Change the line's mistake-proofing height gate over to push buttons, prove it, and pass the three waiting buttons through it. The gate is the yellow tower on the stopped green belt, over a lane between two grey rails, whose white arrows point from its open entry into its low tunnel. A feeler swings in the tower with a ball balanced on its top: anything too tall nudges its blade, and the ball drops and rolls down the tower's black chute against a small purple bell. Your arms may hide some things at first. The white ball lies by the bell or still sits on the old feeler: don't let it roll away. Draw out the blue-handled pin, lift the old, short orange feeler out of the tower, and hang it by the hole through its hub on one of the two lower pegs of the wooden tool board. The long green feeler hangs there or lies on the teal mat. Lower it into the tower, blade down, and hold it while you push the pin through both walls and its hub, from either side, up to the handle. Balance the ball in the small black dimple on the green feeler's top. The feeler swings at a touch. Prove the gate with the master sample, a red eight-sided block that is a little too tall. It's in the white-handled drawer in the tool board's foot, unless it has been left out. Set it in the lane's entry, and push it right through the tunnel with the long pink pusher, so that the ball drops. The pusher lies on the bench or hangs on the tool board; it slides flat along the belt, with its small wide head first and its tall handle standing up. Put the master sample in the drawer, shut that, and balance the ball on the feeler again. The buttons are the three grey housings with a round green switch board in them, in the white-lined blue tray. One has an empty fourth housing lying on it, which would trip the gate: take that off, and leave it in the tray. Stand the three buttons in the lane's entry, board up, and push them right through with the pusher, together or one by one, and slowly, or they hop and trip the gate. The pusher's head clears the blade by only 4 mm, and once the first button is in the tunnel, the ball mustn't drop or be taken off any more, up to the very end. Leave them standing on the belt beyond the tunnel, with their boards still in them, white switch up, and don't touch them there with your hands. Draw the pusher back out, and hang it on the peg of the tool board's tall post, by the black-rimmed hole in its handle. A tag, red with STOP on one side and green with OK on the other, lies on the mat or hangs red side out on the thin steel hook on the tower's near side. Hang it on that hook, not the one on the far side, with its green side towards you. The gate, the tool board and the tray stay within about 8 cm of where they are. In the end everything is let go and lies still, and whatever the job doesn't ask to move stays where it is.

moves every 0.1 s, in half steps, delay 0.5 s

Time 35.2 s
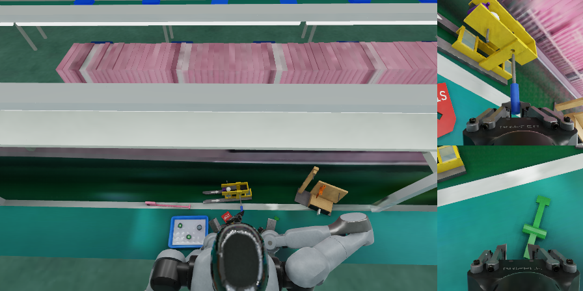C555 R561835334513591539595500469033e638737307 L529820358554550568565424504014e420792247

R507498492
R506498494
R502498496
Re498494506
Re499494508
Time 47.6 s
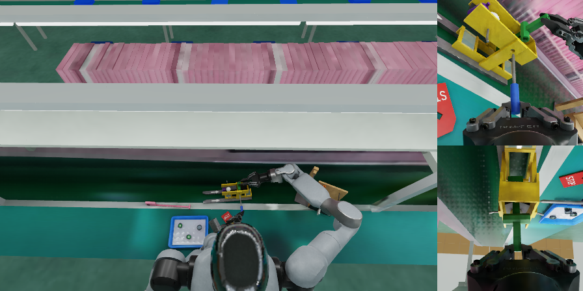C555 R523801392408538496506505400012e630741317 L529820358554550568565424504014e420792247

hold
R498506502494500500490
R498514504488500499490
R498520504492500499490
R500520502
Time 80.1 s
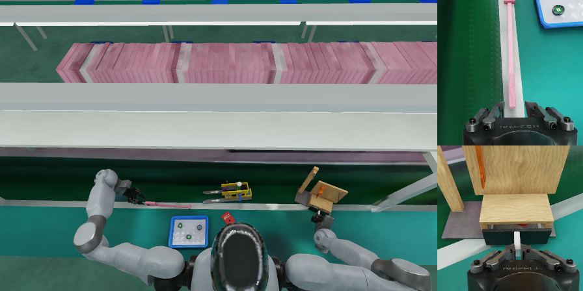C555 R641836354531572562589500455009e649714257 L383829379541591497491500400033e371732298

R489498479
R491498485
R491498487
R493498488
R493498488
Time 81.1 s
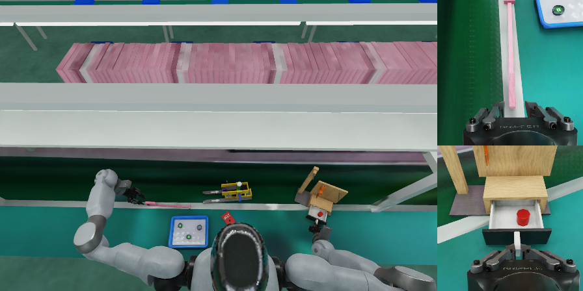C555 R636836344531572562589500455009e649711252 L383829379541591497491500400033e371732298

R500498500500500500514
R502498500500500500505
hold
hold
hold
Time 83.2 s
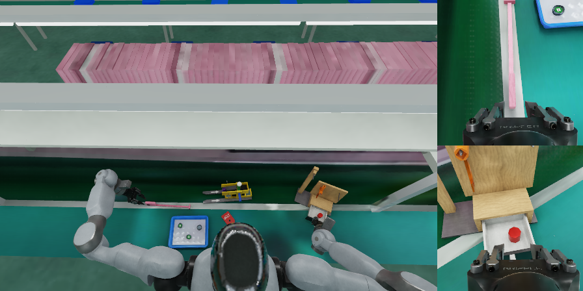C555 R641827348541578548576500435042e648712250 L383829379541591497491500400033e371732298

R504528500
R502532496
R502528494
R502518496
R500518494
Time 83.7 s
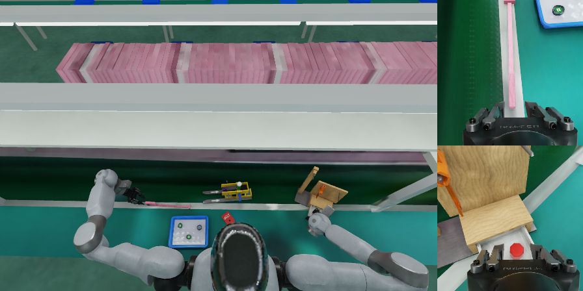C555 R646831356545580540565500424042e650716263 L383829379541591497491500400033e371732298

R500518494
R500518494
R502518494
R502518496
R502514494
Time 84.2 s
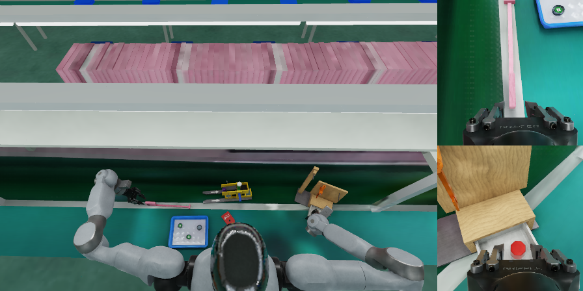C555 R646836356546580540565500424042e650717267 L383829379541591497491500400033e371732298

R502508494500500500494
R500506496500500500494
R502506494498500500488
R502504496498500500488
R502504496498500498488
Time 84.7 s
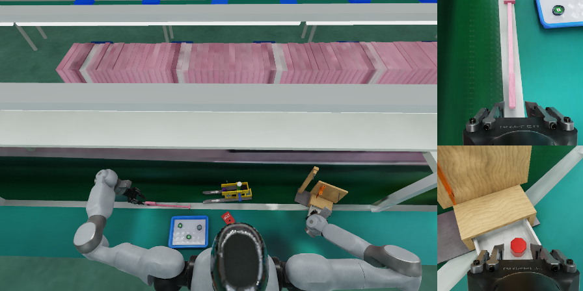C555 R646839356545580539565500424042e650718269 L383829379541591497491500400033e371732298

R502502496500500498488
R500502498500500500488
R500504496500500500488
R500504496500500500494
R500504496498500500494
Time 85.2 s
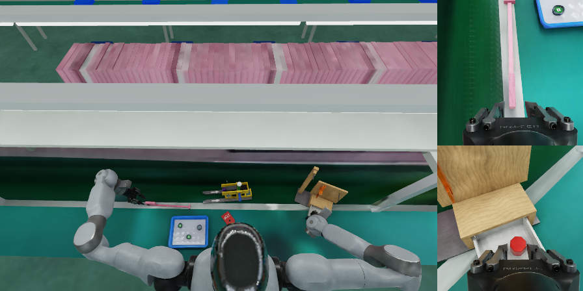C555 R646839356545580539565500424027e650718269 L383829379541591497491500400033e371732298

R500504496498500500494
R500504496498500500504
R500504496
R500504496
R500504496
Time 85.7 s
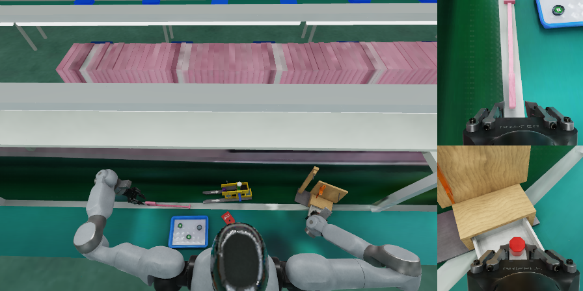C555 R646839356546580540565500424025e650718269 L383829379541591497491500400033e371732298

R500504496
R500504496
R500504496
R500502496
R500502496
R500504496
R500504496
R500502496
R500480496
R500456496
R500434506
R499424512
R483440511504494500500
R469458512504488500500
R444480510504480500500
R432488508504476500500
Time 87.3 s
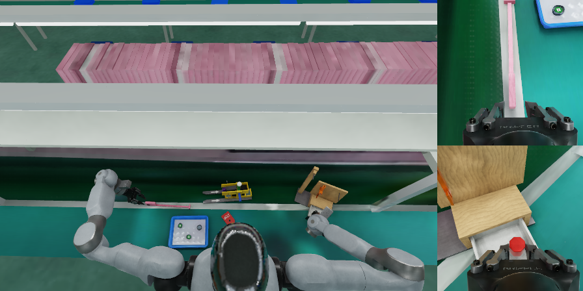C555 R646833354545581537565499424025e650717265 L383829379541591497491500400033e371732298

R442498502500482500500
R442500502500482500500
R432500506502476500500
R420502503500474502500
R448500501500484500500
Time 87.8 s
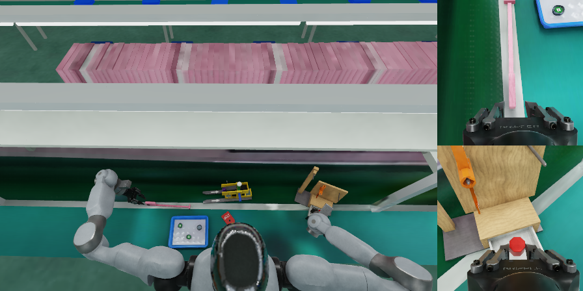C555 R636825356540580545575500434025e650715259 L383829379541591497491500400033e371732298

R448498505500482500500
R436500504500478500500
R420500503502474500500
R446500501502482500500
R448500501500484502500
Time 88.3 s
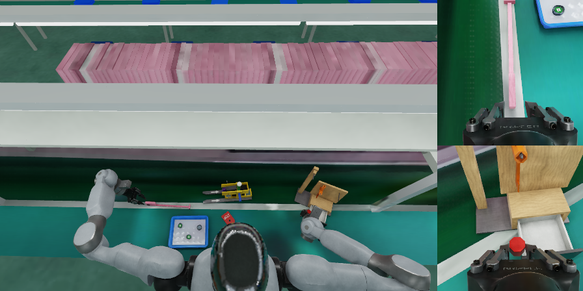C555 R621825357532580551585500447025e650716262 L383829379541591497491500400033e371732298

R436498506500478500500
R418498505500472502500
R446500501500482502500
R450498501502484500500
R436498504502478500500
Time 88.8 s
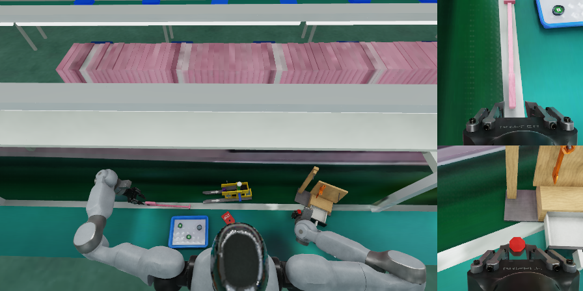C555 R609825357524580555592499461025e650717266 L383829379541591497491500400033e371732298

R418500503500474500500e498526524
R448498503500484500500e499522510
R446496505502484502500
R436496506502478502500
R418496507502474502500
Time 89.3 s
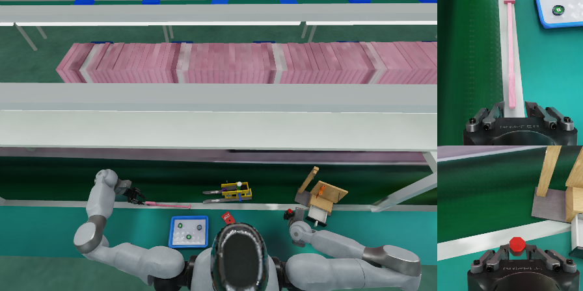C555 R593825358513580559598500479025e650719271 L383829379541591497491500400033e371732298

R448496505502484500500
R448498503502484500500
R438498504500478500500
R420498503500472502500
R448494505502484502500
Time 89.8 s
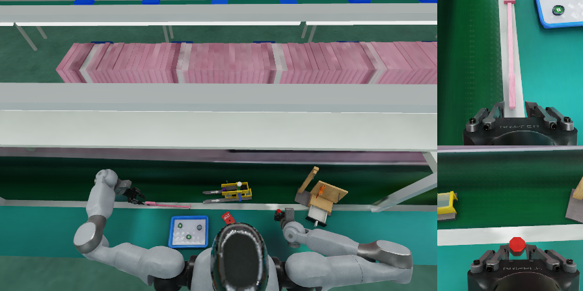C555 R578825359502580560600500497025e649724277 L383829379541591497491500400033e371732298

R450496505502484500500e493524518
R436498506502478500500e490530525
R420496509502474502500
R452496507502484502500
R453494511502486502500
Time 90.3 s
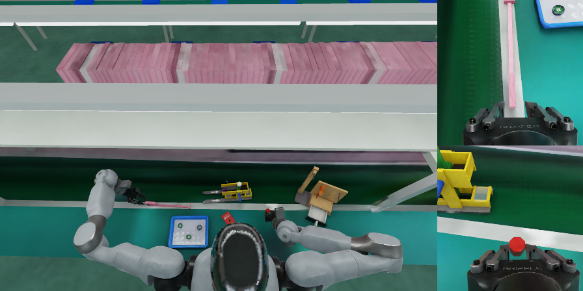C555 R564825359492580559599500514025e647728285 L383829379541591497491500400033e371732298

R439494512502480500500
R421492511504476502500
R449492511504484502500
R450496509502486500500
R439496510502484500500e474534536
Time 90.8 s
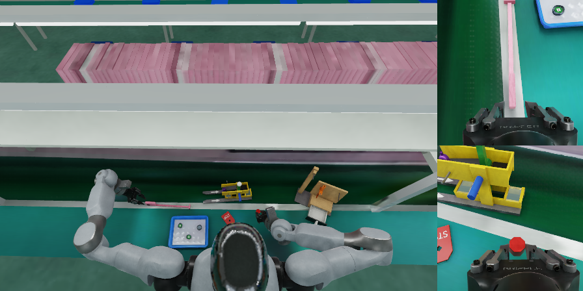C555 R548826359481581556595500532025e644734293 L383829379541591497491500400033e371732298

R420494509502480502500e469540542
R448496507502488502500
R448496507502492502500
R438498508502490500500
R420496507502486502500
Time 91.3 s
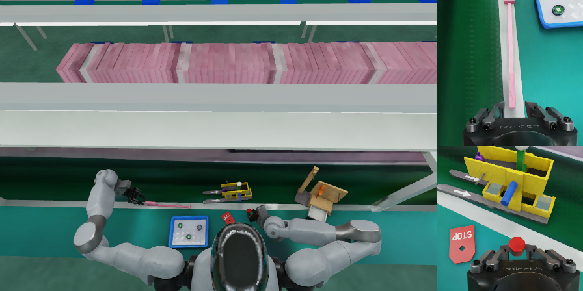C555 R532826360472581552588500548025e639739302 L383829379541591497491500400033e371732298

R448494509502492502500
R450494509
R439496510504498500500
R418496505
R446498505
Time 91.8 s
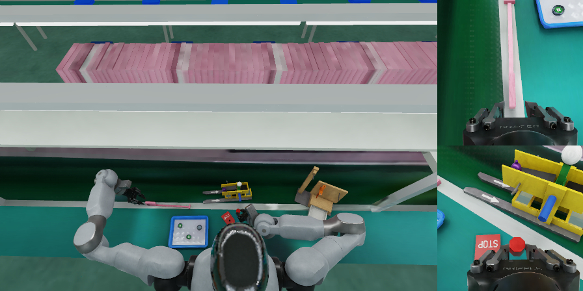C555 R518827360467581549583500556025e632746311 L383829379541591497491500400033e371732298

R446498509e455510541
R439500514e443514546
R423498511
R450500509
R451500519
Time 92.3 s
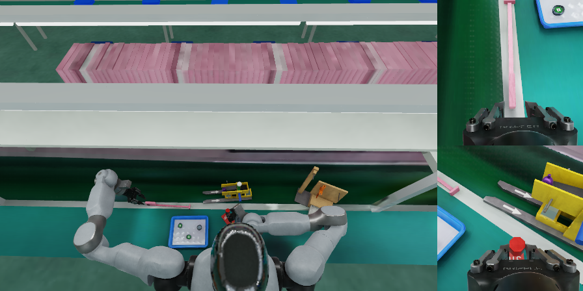C555 R504827361466580549582500557025e619753323 L383829379541591497491500400033e371732298

R444504532
R428502537
R456500527
R464504536e463490524
R459510549e458488529
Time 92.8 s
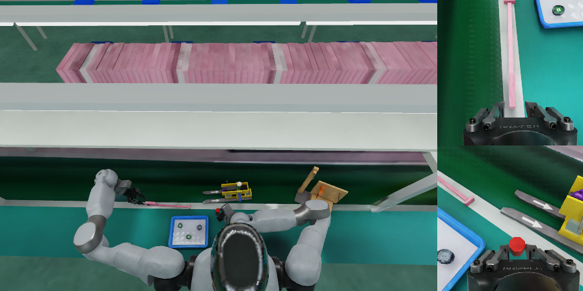C555 R491828363466580549582500558025e607757331 L383829379541591497491500400033e371732298

R459506551
R477514552
R489514553
R500512556
R499508546
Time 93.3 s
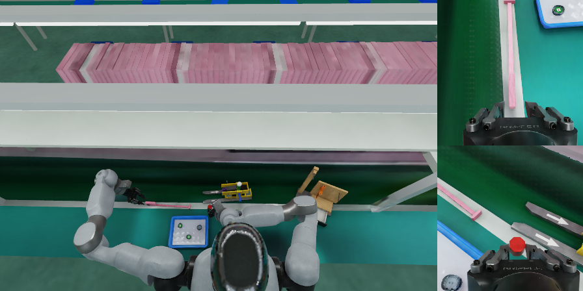C555 R477830372465580549582500558025e596758337 L383829379541591497491500400033e371732298

R498502532
R498500526e495480512
R498500524e495478514
R502502524
R503504518
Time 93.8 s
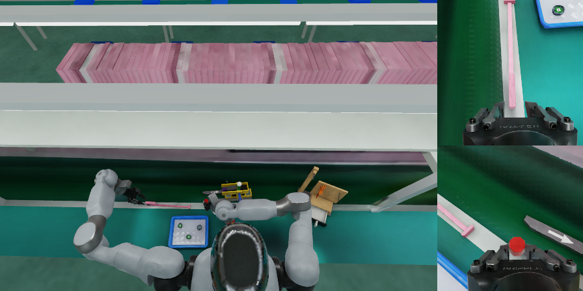C555 R475834381466580549582500558025e591757340 L383829379541591497491500400033e371732298

R499502514
R499502514
R499502516
R501502516
R501500510e499486508
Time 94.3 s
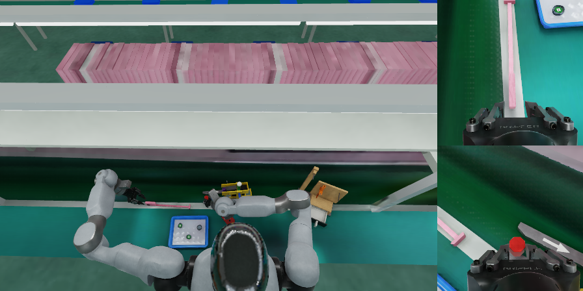C555 R475835386466580549582500557025e590754341 L383829379541591497491500400033e371732298

R500498506e499486508
R498496504
R498496502
R498496502
R498496502
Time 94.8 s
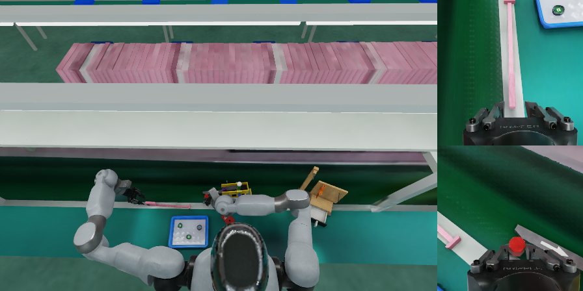C555 R475836388466580549582500557025e589754342 L383829379541591497491500400033e371732298

R498496502
R498496502
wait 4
R502508506500498500500
R505514508
R509518511
R507512508
R504514504
R502514500
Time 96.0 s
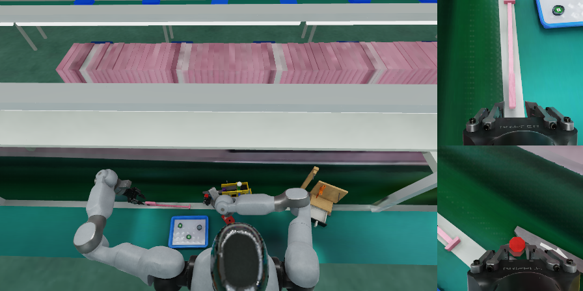C555 R475836388465580549581500558025e589752343 L383829379541591497491500400033e371732298

R502516500
R502516500
R502512500
R502508498498500500514
R500502500498500500510
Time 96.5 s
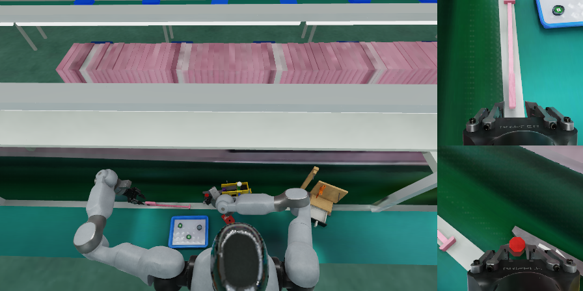C555 R476839390465580549581500558025e589753342 L383829379541591497491500400033e371732298

R500502500500500500507
hold
hold
hold
hold
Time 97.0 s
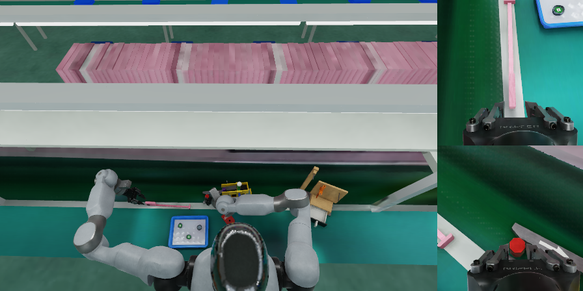C555 R476841390465580549581500558033e589754342 L383829379541591497491500400033e371732298

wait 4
L504512502
L510524501
L512530499
L508526497
L506522498
L502514498
L500512498
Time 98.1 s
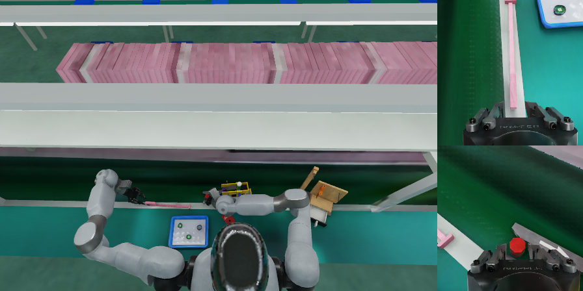C555 R476841390465580549581500558034e589754342 L384831379541591497491501400033e371733298

L500510500e498490504
L502512498500498500500e498488504
L500510498
L500510498
L504508500
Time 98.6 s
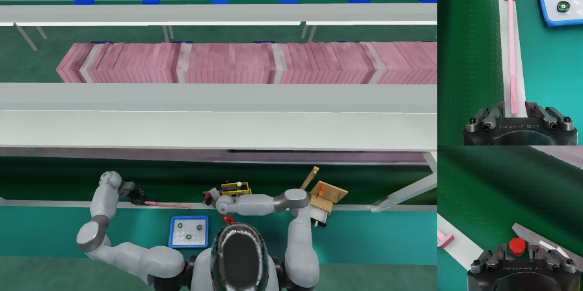C555 R476841390465580549581500558034e589754342 L386835379541591497491500400033e372734299

L502508498500498500466
L498504498500498500466
L498502496498500500476
L498500498498500500489
L498500500500500500488
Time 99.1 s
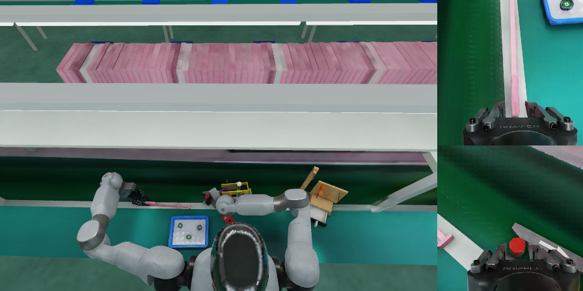C555 R476841390465580549581500558034e589754342 L387838379541591497492501400028e372733300

L498500500500500500488
hold
hold
hold
hold
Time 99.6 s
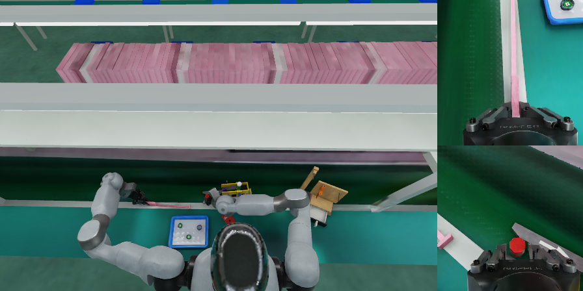C555 R476841390465580549581500558034e589753342 L387838379541591497493500400012e372733300

R502480494 L500478500
R501458486 L500456500
R496448472 L510446505502496502490
R491452460 L521450509502494502490
R492464440 L539474512502492502490
R494468430 L547492517500486502490
R496480440 L541502509500490502490
R517484447 L539514510500492502490
R541486447 L539524510500492502490
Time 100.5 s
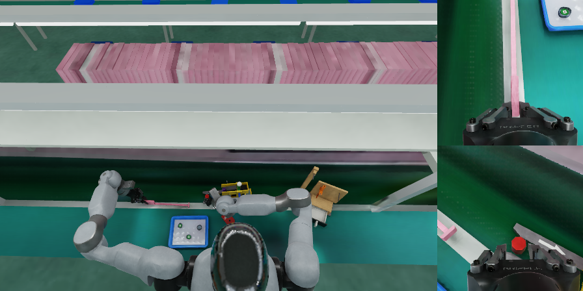C555 R476834385466580549581499558034e591752342 L387830379540592498495500400012e371731298

R539490453e541510475 L535524508500494502490
R544490461e546508471 L524522504
R556490466 L514522503
R566486470 L514526503
R542492475 L506518502
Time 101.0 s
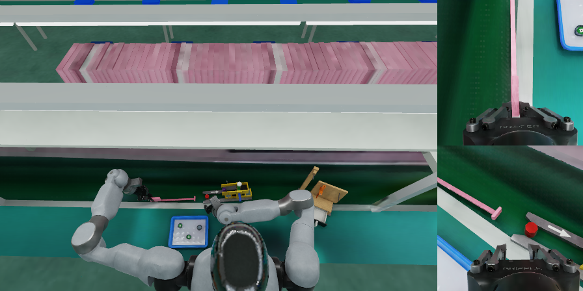C555 R481829370465580549581499558034e597753339 L398832383538593503506500400012e371730297

R545494485 L500506500
R560492492 L496502500
R578494493 L496502500
R552494493e548486465 L496502500
R550496497e548484461
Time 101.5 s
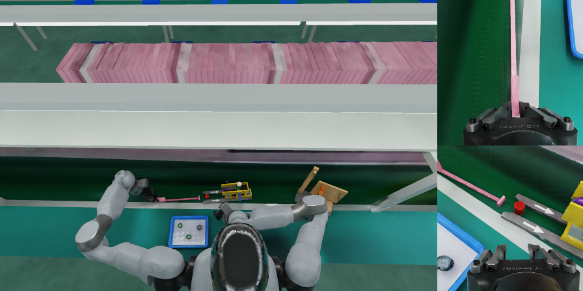C555 R492827363465580549581500558034e609751332 L402836384538593503506500400012e371732299

R560494500
R577494507500500500500
R552496503
R551498511500492498500 Le500490506
R557498516500486500500 Le500490506
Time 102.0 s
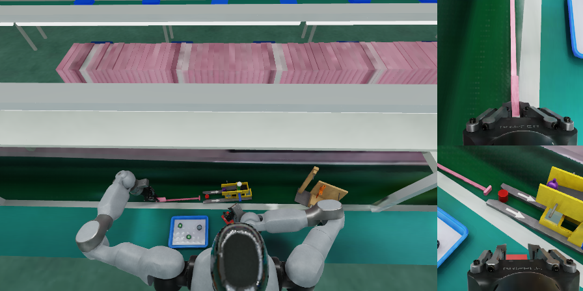C555 R508826361464580549581500559034e623745323 L402836384538593503507500400012e372732299

R582500529502488498500
R557502520502492498500
R550504531500488498506
R549506539500476500506
R564506554502478498500
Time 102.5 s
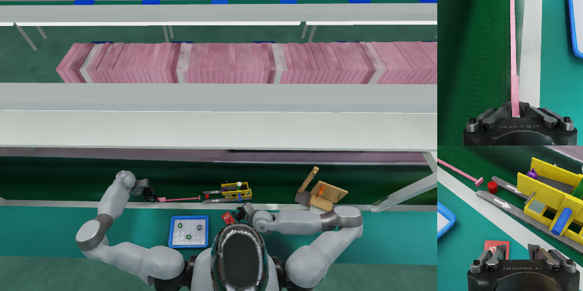C555 R520826363461580546577501564034e633738313 L402837385537593503507500400012e372732299

R566508554502488498500
R562508556502492500500
R562510558502494500500
R545506543
R543504539500508498500
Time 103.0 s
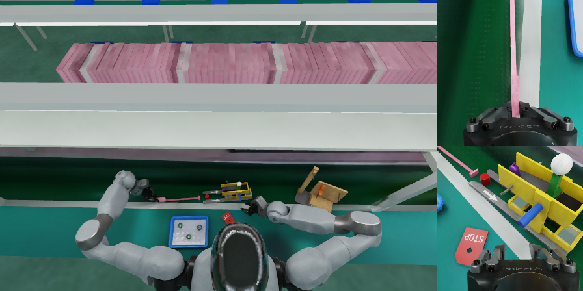C555 R533827370454580538565501576039e641729305 L401837384537593503507500400012e371731299

R540504537500512500500
R543504541502512500500
R534500536502510500500
R524500527500508500500
R520498523500508500500
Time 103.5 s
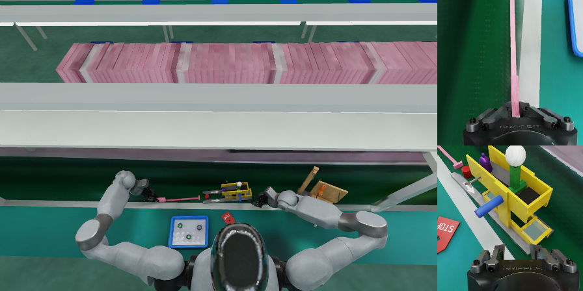C555 R546830381453580538563500578039e642726303 L401837384537593503507500400012e371731299

R515498519500506500500
R511498517502506502500e498490506
R509498513e498490506
R511500509500504500500
R509498511
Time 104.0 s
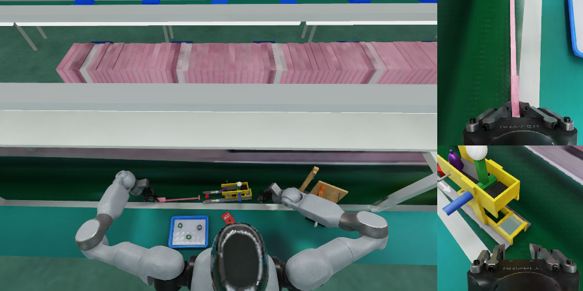C555 R553831387457580541568500573039e642725302 L401837384537593503507500400012e371731299

R509498511500504500500
R507498512
R503498510 Le500490506
R500496506 Le500490506
R498494504
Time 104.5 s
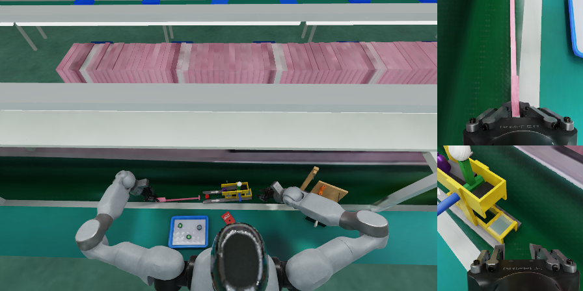C555 R556831390458580543571500570039e642724303 L401837384537593503507500400012e371731299

R496494504
R498494504
R498494504
R498494504
R498494504
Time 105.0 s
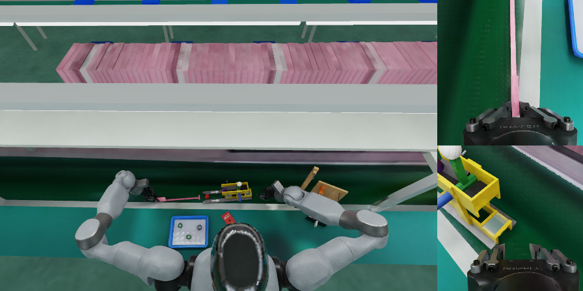C555 R557831391458580543572500570039e642724303 L401836384537593503507500400012e371730300

R498494504
R498496504
R498498502
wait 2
L512500501
L526500504
L536500504500502500490
L540500503
L538500502
L538500502
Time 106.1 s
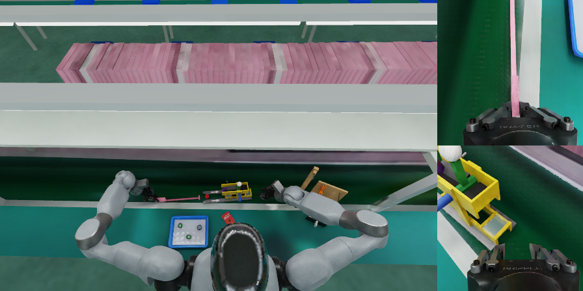C555 R557831391458580543572500569039e642724303 L402836385537593503507500400012e371730300

L546500503
L556500504
L566500504
L568498502
L568498502
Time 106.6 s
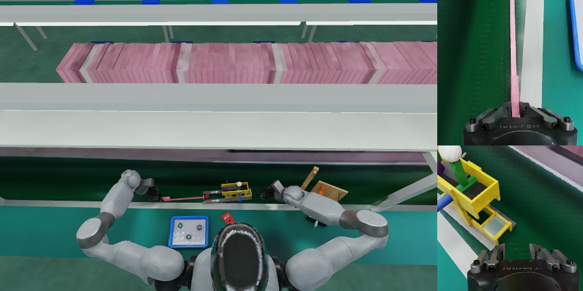C555 R557831391458580543572500569039e642724303 L410836385537593503507500400012e372731301

L568500504
L568500504
L568498504e513526517
L568498502e515528517
L570500502
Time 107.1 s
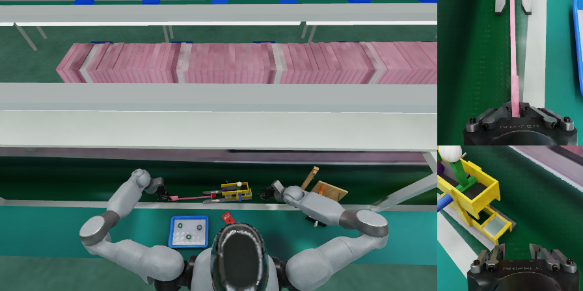C555 R557831391458580543572500569039e642724303 L424836386537593503507500400012e374733304

L568498504
L568498504
L562496504
L556498504500502502490
L542498503
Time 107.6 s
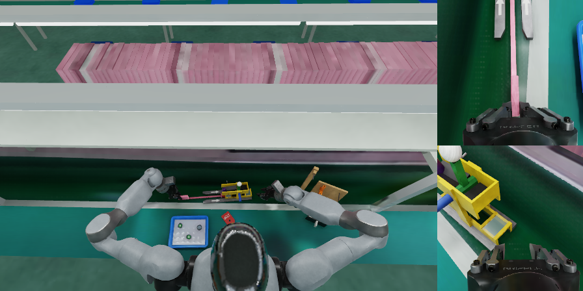C555 R557831391458580543572500569039e642724303 L440837387537593503507500400012e377737308

L536498502
L530500500
L534500502
L534500500
L532500502500500502490
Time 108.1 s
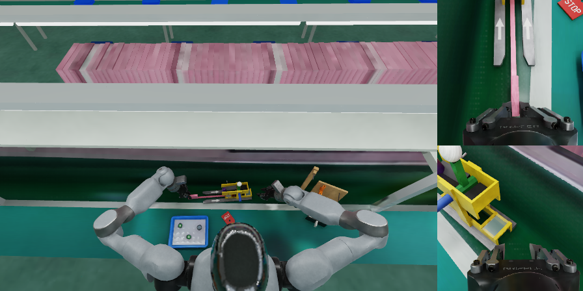C555 R557831391458580543572500569039e642724303 L455836389536593503506500400012e381741314

L532500502
L534500500
L542500499
L554500503
L562500502
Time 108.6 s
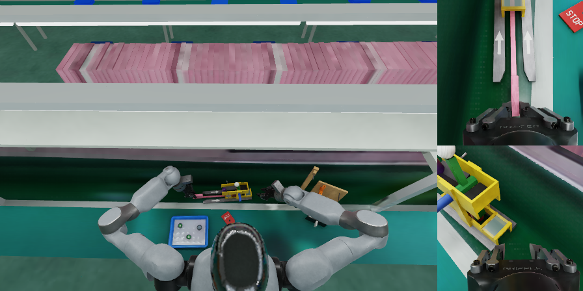C555 R557831391458580543572500569039e642724303 L461836389536593503507500400012e383743317

L560500502
L536498502
L532498502
L530500504
L538500502
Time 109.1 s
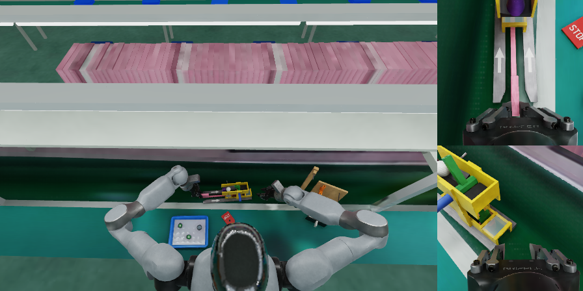C555 R557831391458580543572500569039e642724303 L472836390535594503507500400012e388745322

L522500501
L516500503
L516502503
L516500503
L514500501
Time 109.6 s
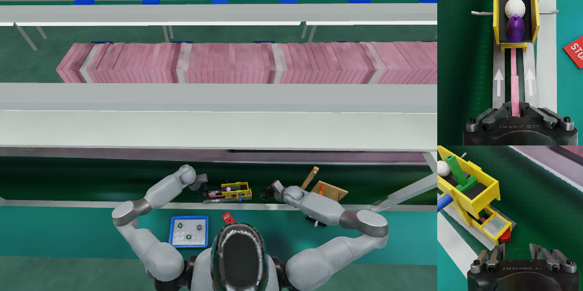C555 R557831391458580543572500569039e642724303 L482836390536593502506500400012e393748326

L512500501
L512500501e509490513
L512500501e507488516
L510500501
L506502500
